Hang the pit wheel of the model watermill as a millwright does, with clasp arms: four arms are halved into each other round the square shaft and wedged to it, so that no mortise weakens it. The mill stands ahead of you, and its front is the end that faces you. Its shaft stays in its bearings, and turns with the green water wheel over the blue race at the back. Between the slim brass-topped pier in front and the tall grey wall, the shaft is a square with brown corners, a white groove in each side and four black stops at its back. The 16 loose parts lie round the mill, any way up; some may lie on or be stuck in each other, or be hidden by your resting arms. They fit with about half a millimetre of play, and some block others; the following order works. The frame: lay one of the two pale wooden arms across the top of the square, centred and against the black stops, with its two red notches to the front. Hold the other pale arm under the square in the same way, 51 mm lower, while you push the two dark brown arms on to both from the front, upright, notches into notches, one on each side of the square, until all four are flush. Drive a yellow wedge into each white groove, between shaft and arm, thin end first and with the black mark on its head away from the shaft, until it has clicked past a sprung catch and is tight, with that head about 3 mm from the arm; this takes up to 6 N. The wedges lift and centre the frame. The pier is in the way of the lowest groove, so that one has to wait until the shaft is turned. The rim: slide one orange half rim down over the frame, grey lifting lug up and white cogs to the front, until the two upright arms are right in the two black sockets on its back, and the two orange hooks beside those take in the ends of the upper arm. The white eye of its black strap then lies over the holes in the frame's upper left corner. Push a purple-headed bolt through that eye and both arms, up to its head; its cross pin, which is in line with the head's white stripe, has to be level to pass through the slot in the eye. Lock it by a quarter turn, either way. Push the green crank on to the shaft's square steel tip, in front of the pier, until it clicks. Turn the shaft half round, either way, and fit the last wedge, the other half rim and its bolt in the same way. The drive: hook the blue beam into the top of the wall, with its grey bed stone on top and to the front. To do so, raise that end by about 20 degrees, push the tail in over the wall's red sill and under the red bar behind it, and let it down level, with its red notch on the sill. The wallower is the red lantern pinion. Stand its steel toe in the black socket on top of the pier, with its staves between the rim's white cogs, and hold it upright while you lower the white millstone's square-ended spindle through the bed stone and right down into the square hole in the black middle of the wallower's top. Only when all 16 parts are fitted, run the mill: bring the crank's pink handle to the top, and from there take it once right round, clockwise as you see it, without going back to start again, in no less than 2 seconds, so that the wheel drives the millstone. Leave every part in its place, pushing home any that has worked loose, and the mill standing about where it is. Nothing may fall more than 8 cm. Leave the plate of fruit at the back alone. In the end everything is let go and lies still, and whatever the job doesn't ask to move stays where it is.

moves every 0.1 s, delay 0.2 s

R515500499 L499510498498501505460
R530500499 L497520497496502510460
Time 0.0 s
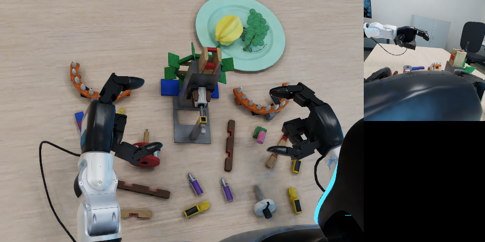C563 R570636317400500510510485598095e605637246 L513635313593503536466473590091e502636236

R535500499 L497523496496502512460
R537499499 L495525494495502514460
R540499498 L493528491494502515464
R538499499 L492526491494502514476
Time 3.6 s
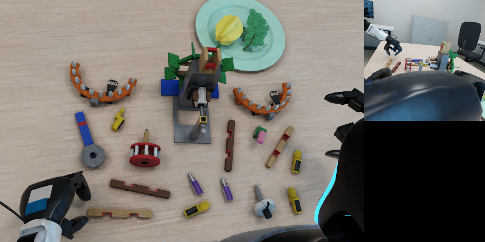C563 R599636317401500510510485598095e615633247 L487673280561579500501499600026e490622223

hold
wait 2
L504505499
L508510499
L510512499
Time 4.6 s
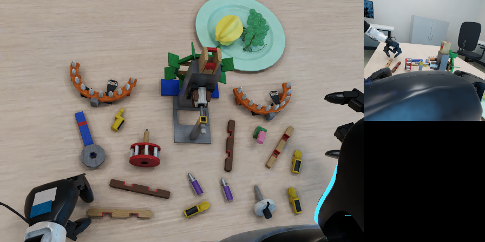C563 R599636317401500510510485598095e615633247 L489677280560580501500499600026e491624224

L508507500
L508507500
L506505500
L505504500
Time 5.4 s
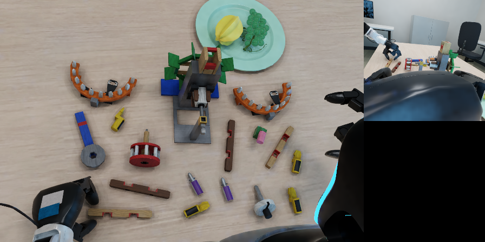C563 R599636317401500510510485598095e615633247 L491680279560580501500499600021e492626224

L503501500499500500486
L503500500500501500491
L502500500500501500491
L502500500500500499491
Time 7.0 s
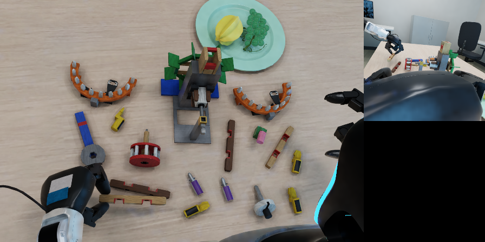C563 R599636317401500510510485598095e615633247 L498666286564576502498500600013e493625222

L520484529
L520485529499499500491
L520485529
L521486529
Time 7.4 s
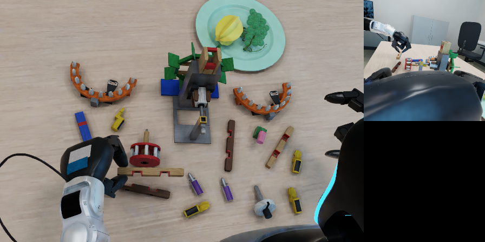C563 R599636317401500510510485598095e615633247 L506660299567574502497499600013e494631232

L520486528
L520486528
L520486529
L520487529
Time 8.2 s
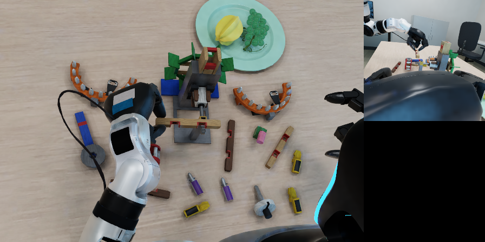C563 R599636317401500510510485598095e615633247 L522650321566575501498501600013e499635257

L508497517500498504491
L508498518501498504491
L507498518502499504491
L505498516502499504491
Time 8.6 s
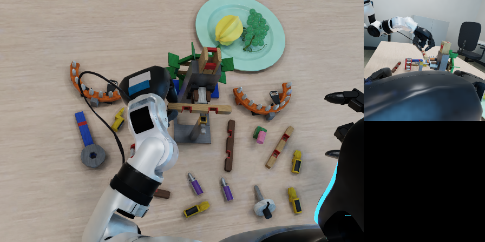C563 R599636317401500510510485598095e615633247 L526649326565576500497502600013e501634264

L504496515503499503491
L504495513503499503491
L503495512503498503491
L503495512503498503491
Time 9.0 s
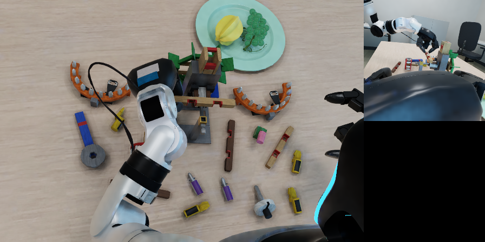C563 R599636317401500510510485598095e615633247 L528650329563578499497503600013e504633269

L503495513503499502491
L502495511503499502491
L501494508503499502491
L501493506503500501491
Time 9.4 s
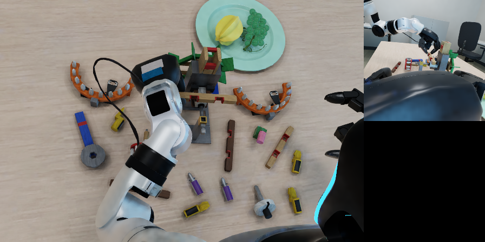C563 R599636317401500510510485598095e615633247 L529650332561579500496503600013e505633271

L500493506504499501491
L500493506504499501491
L500493506504499501491
L499494504
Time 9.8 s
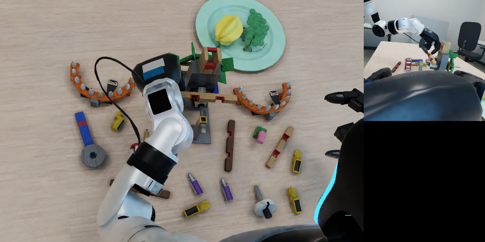C563 R599636317401500510510485598095e615633247 L529650332561579501496502600013e505632271

L499497503
L500498501
hold
hold
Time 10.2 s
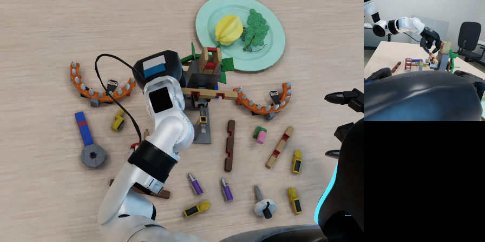C563 R599636317401500510510485598095e615633247 L529649333560580503495500600013e505632272

hold
hold
L498503502499500499491
L497505504
L496506503498500498491
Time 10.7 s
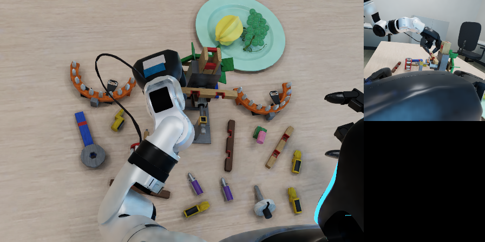C563 R599636317401500510510485598095e615633247 L529649333560580503495500600013e505632272

L497507503
L499507503
L499509504
L500506502
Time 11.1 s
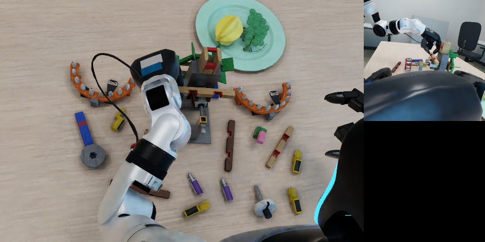C563 R599636317401500510510485598095e615633247 L528651334561579502495501600013e506632272

L500503501
L500501502
L500501503
L500501503
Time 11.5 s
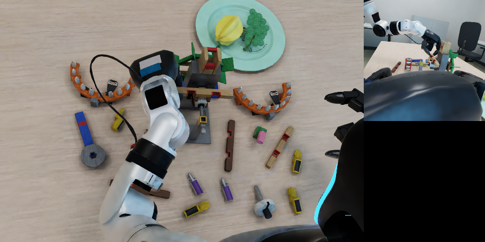C563 R599636317401500510510485598095e615633247 L528652335561579502495501600013e506632272

hold
hold
hold
hold
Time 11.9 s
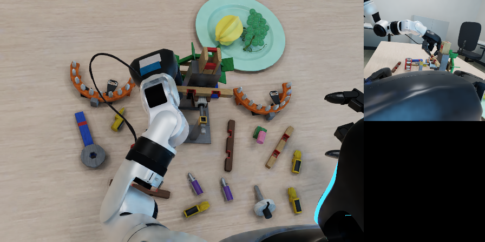C563 R599636317401500510510485598095e615633247 L528652336561579502495501600013e506632273

hold
hold
hold
L500500500500500500522
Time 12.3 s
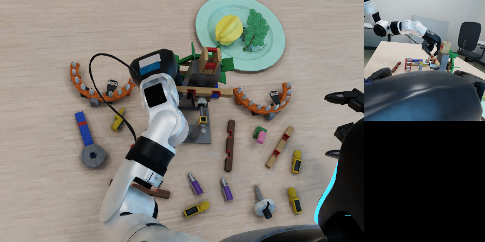C563 R599636317401500510510485598095e615633247 L528652336561579501495502600013e506632273

L500500500500500500522
L500500500500500500516
L500500499499500500511
L500500499499500500509
L500501499499500500507
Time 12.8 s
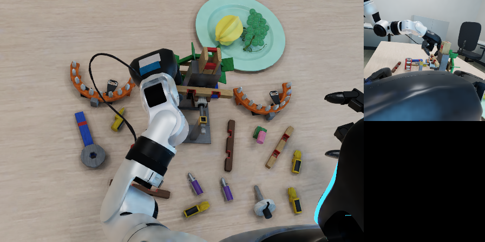C563 R599636317401500510510485598095e615633247 L528652336561579502495501600022e506632273

L500501499500500501506
L500500500500500501505
L500500500500500501505
L496494500500500500505
L491489500500500500505
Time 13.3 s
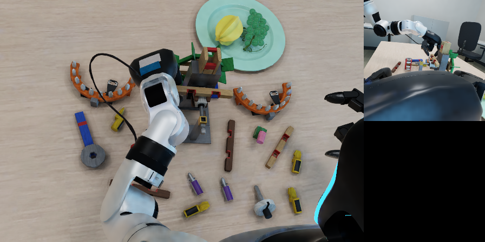C563 R599636317401500510510485598095e615633247 L528652336561579501495502600024e506632273

L487482500502502502496
L485479500504504503500
L490483499507510506500
L496488498510514508500
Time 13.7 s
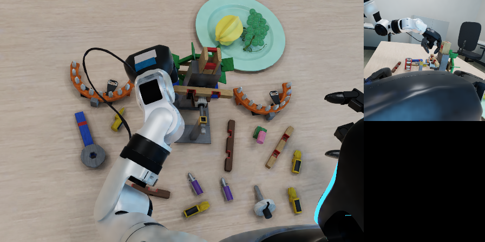C563 R599636317401500510510485598095e615633247 L523647336558581501498500600025e502630272

L501494495510517509500
L503497493511517510500
L506499491511518511500
L508499490512518511500
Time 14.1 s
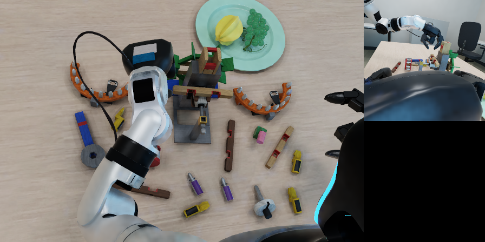C563 R599636317401500510510485598095e615633247 L523645334548588501518489598025e497629270

L509500489512518511500
L510501488512517511500
L511502487512517511500
L511502487512517511500
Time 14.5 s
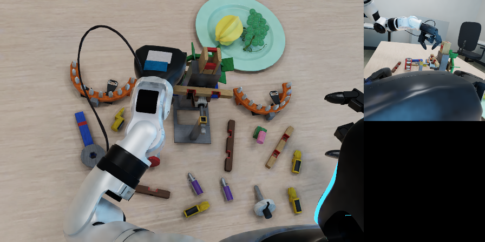C563 R599636317401500510510485598095e615633247 L525645331537593503538482591025e494629267

L512502486512517511500
L512503485512516510500
L512503485512516510500
L512503485511516511500
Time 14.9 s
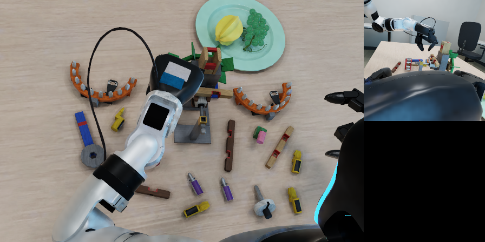C563 R599636317401500510510485598095e615633247 L531646326524596511560476576025e491628264

L512503485511517511500
L512504484511517511500
L512504484511517511500
L512504485511517511500
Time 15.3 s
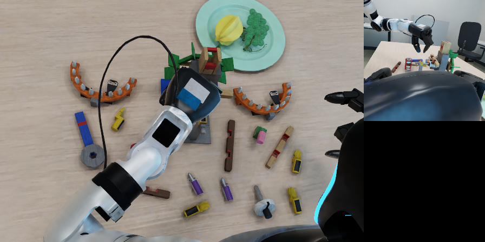C563 R599636317401500510510485598095e615633247 L535647321515597519576477561025e489627263

L510504486511516511500
L509505488511516511500
L506503492507511507500
L505503494508511507500
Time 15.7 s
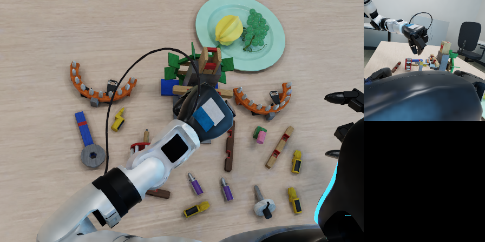C563 R599636317401500510510485598095e615633247 L539648317506595530589482541025e488626262

L505503494508512507500
L504503495507510506500
L503504496507511507500
L503505497509512508500
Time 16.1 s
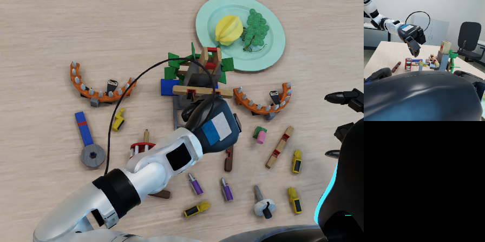C563 R599636317401500510510485598095e615633247 L542649315502593538596487526025e487625263

L501505499506509507500
L500507500506509507500
L499508502507511508500
L498507502506509507500
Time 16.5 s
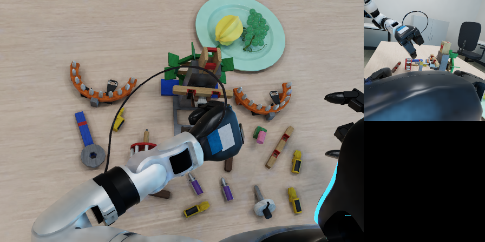C563 R599636317401500510510485598095e615633247 L543650314500589546599493512025e487624264

L498505501503505504500
L497503501
L497501501
L497501501
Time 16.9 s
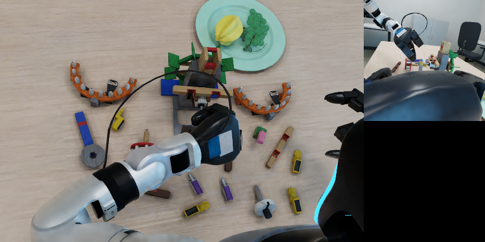C563 R599636317401500510510485598095e615633247 L543652314499586551600499503025e486623265

L498500501
hold
hold
hold
hold
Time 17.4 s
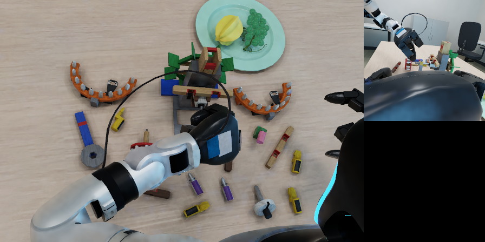C563 R599636317401500510510485598095e615633247 L543652315499586551600500503025e486623265

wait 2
L500506503
L500510506
L500511506
L501509505
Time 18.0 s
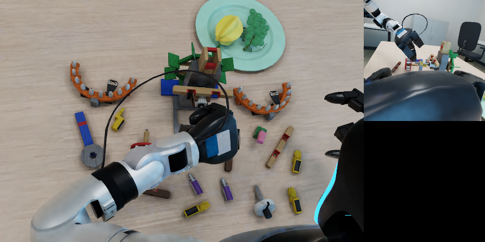C563 R599636317401500510510485598095e615633247 L542654316499587550600499504025e487624265

L502507505
L502506505
L502506505
L502505504
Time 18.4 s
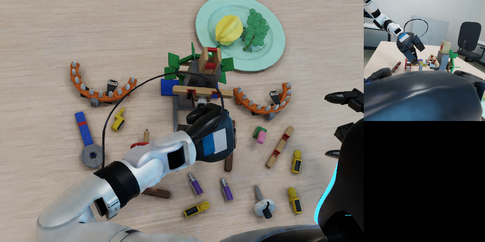C563 R599636317401500510510485598095e615633247 L542657317499587550600499504025e488625266

L502503504
L502502503
L502500502
L503499501
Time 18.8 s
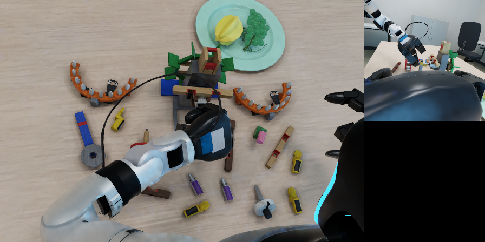C563 R599636317401500510510485598095e615633247 L542659318498587550600499504025e489625266

L503499501501500500477
L503499501501500500477
L502499501501500500486
L500499500500500500495
